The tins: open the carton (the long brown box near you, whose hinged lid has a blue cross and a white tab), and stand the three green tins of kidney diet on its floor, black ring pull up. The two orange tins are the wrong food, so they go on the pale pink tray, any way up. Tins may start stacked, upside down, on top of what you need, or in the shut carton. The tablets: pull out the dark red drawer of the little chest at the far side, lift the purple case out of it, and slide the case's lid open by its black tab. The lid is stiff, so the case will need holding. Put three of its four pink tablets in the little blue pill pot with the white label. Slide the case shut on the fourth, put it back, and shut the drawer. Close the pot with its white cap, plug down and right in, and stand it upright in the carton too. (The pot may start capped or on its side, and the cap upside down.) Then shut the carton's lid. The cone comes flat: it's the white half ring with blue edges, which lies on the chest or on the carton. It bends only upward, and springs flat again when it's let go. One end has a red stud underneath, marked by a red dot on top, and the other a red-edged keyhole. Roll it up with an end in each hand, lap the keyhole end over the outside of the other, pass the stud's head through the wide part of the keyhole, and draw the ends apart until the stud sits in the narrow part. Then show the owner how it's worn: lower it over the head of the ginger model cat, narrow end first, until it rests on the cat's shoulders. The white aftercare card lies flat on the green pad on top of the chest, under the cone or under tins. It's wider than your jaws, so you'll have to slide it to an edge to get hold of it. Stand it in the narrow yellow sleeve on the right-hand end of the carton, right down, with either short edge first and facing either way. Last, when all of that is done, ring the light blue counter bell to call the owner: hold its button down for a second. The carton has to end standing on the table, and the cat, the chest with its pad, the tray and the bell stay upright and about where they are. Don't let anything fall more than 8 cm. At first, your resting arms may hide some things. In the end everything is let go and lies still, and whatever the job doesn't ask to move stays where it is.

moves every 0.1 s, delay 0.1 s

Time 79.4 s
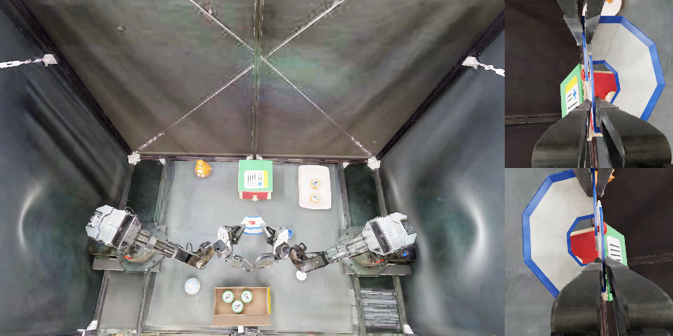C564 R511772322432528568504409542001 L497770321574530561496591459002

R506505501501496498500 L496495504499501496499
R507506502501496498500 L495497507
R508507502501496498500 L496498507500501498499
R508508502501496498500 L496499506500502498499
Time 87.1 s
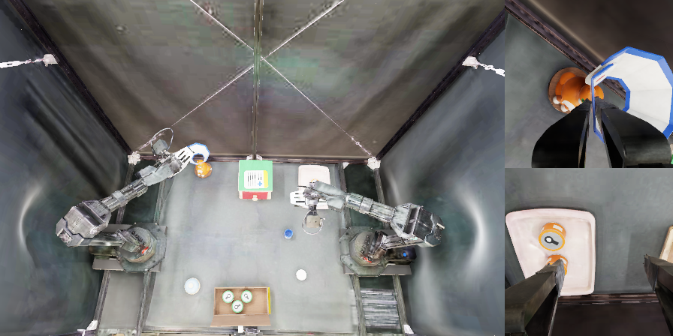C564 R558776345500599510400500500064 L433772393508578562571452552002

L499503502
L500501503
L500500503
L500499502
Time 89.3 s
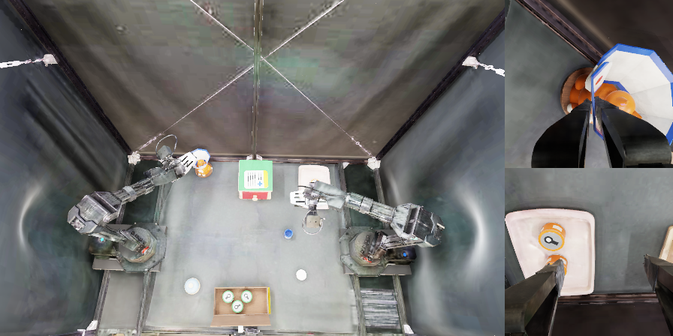C564 R558776345500599510400500500064 L434787394509579560570452553002

L500506494
L501504495
L501502497
L500503496
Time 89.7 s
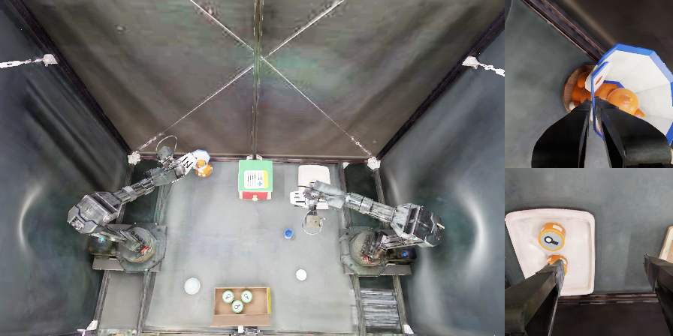C564 R558776345500599510400500500064 L433788393509580560570453553002

L500502497
L500502498
L501502498
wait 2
L500501499
L499500500
L500500500500501501517
L499500500500501501517
L499498502501500500512
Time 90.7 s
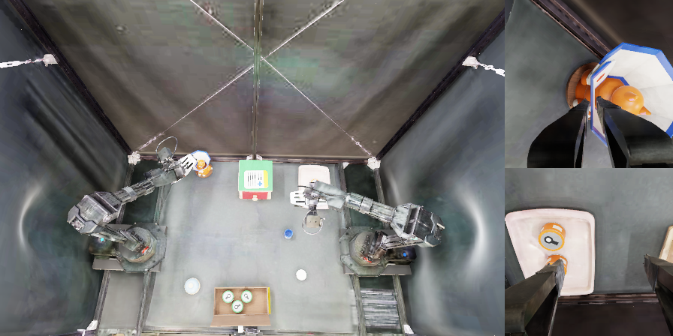C564 R558776345500599510400500500064 L434789392509581559571454553010

L497497504
L497495506
L497497505
L499496505
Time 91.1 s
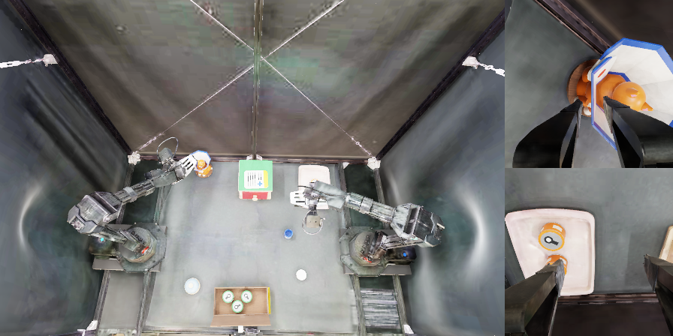C564 R558776345500599510400500500064 L434789392509581558571454553017

L498486497
L497478489
L501471482501501500540
L505472478500502501540
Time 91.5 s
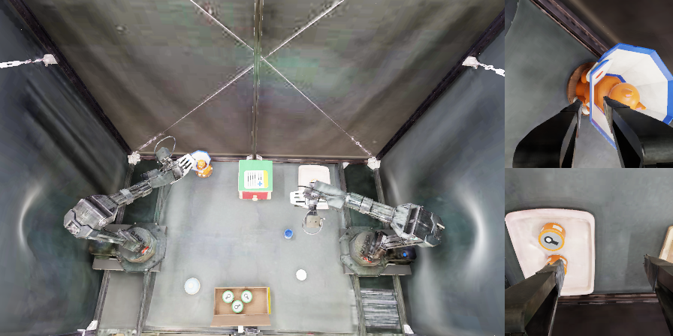C564 R558776345500599510400500500064 L432785390508580559570453553023

L524483474498506505540
L542492474496509508524
L561496472496513510512
L567499471495514511500
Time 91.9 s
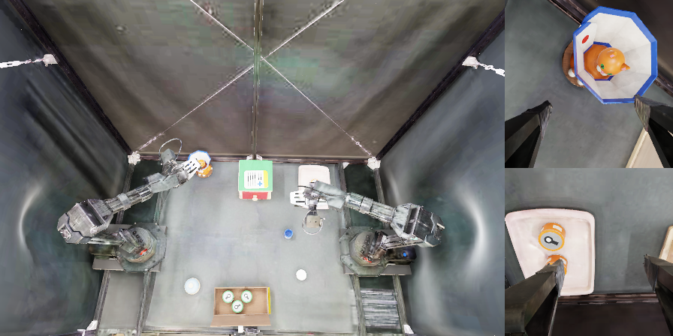C564 R558776345500599510400500500064 L441779382507582556577460549071

L570499471495515511500
L570500471495514511500
L570499470495515510500
L570499469494515510500
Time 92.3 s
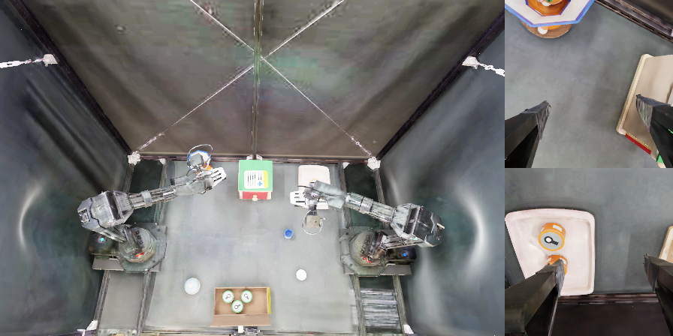C564 R558776345500599510400500500064 L465779372505586550589474536072

L569499470494515510500
L570498469494515510500
L570498469494515509500
L570497469494516509500
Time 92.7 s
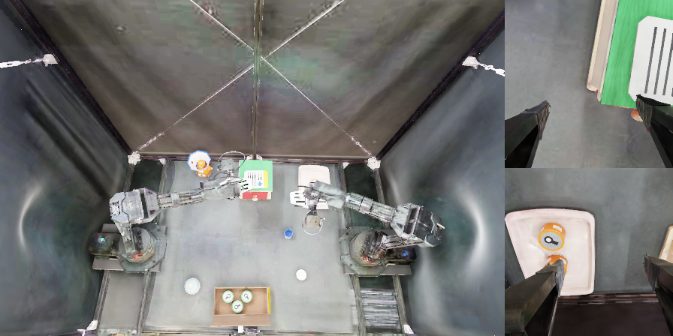C564 R558776345500599510400500500064 L489780362502590543597488520072

L554509476495515507500
L537521482495513506500
L520526493497508503500
L509523501498505501500
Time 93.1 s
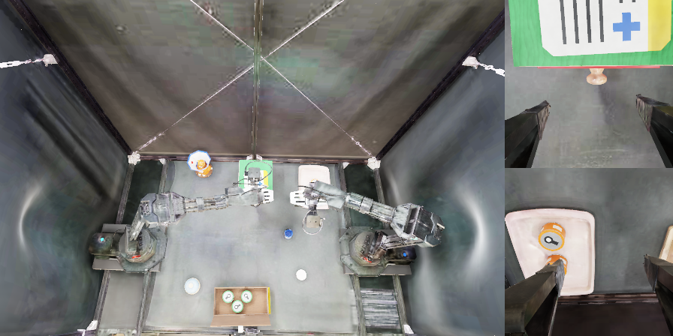C564 R558776345500599510400500500064 L506786354499593536600499503072

L506510502
L501503502
L500498501
L500497501
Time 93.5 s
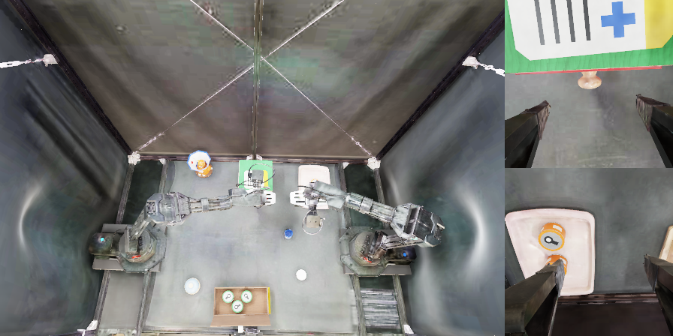C564 R558776345500599510400500500064 L508791355500594535600500500072

L499497500
L500497500
L499497500
L499498500
L500497501
L500497501
L500497500
L500497501
L501496500
L501496500
L501497501
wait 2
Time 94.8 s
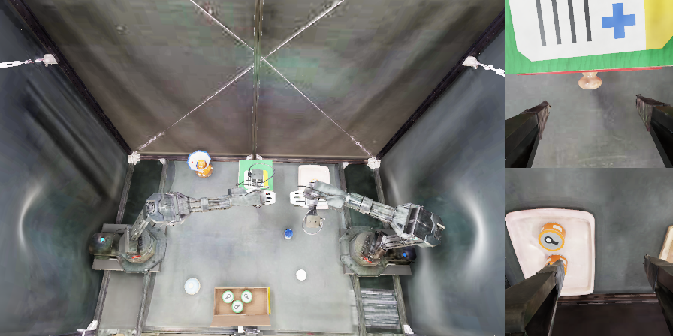C564 R558776345500599510400500500064 L507791355500594535600500500072

L498516503500499501477
L496532505500499502477
L496538508500499502486
L496536507499499503500
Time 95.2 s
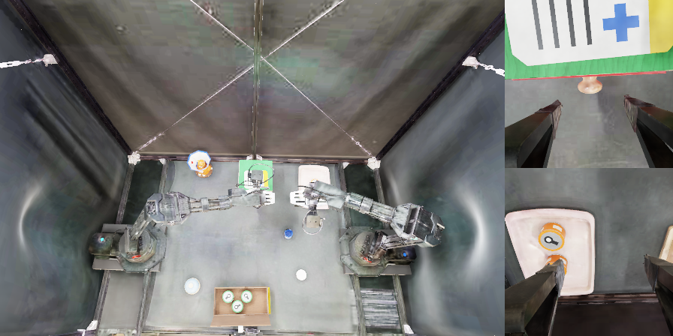C564 R558776345500599510400500500064 L507794356501594535600499499051

L497531506
L497528506
L498518503500500501500
L501507500
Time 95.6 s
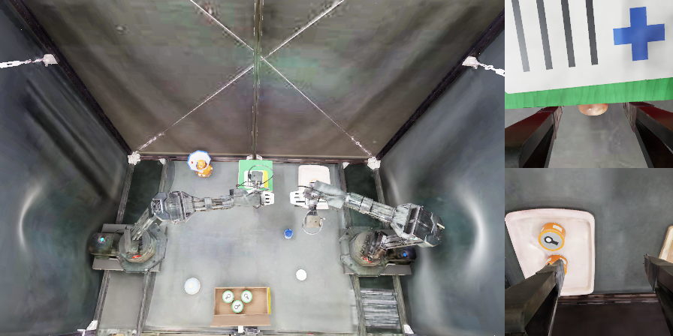C564 R558776345500599510400500500064 L507801358500594535600500499050

L500505499500500501462
L500505498500500500462
L501504499500499500475
L500503499500500500489
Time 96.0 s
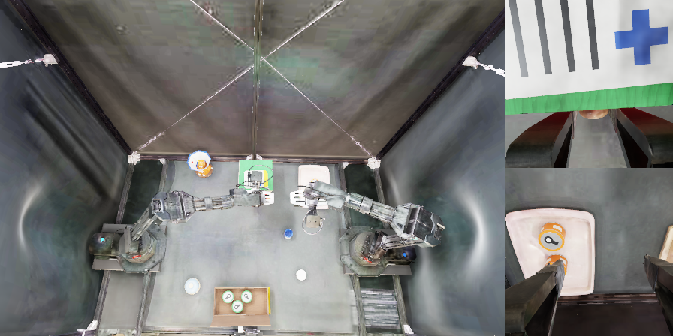C564 R558776345500599510400500500064 L507802358501594535600500499024

L500504498500499500489
L500504499500499500489
L500504486
L500504474
L499503464
L499503459
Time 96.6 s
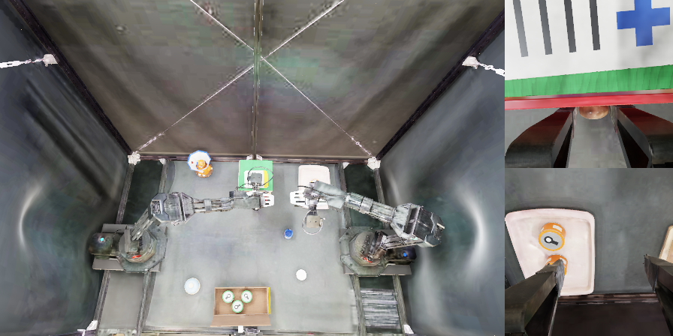C564 R558776345500599510400500500064 L507802355501593536600499500024

L499504457
L499505458
L500504463
L500503468
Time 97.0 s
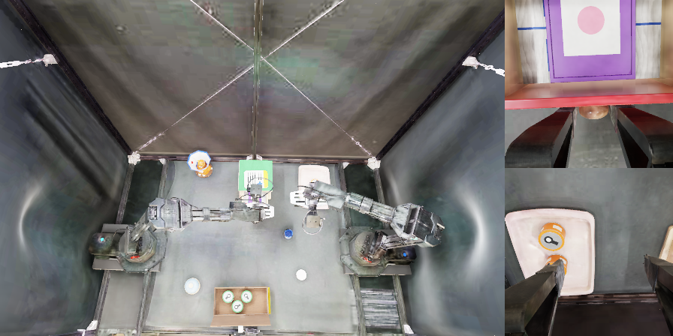C564 R558776345500599510400500500064 L507802343501593536600499501024

L499504473
L500504476
L499505483
L499504488
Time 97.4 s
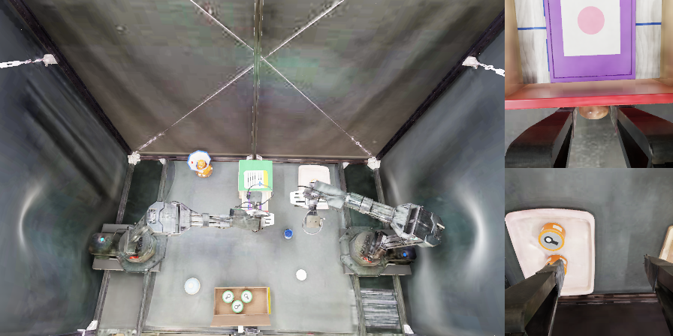C564 R558776345500599510400500500064 L507802336501593536600499501024

L500504491
L499504493
L499504493
L499504493
L500503493
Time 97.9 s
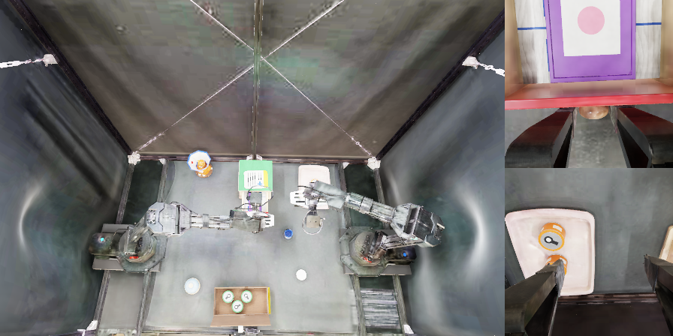C564 R558776345500599510400500500064 L507802335501593536600499501024

L499503494
L499503494
L500502498
L501499503
L501500502499501501527
L501500502499501501527
L501501501499501501519
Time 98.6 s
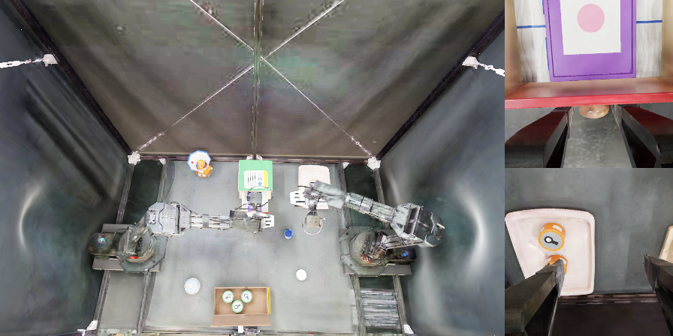C564 R558776345500599510400500500064 L507802335501594535600499500038

L501500502
L500500504
L502499504
L501500503
